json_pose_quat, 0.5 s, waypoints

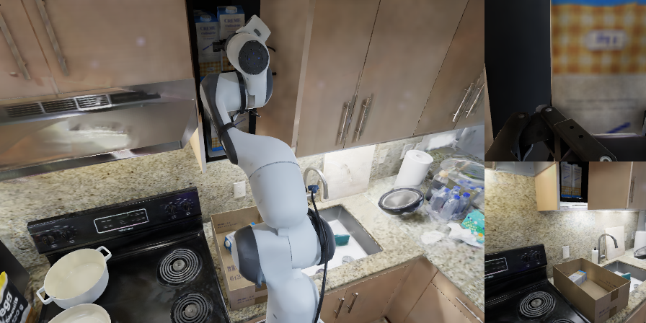R 688 16 1011, 99 -2 -10, 2 100 -2, 67. Camera -253 157 1198, 81 -15 -57, -18 -98 -1
{"arm": {"position": [0.688, 0.016, 1.011], "rotation": [0.671, 0.003, 0.741, -0.014], "gripper": 0.067}}

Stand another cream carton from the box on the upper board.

{"arm": {"position": [0.683, 0.013, 0.984], "rotation": [0.666, 0.014, 0.746, -0.011], "gripper": 0.028}}
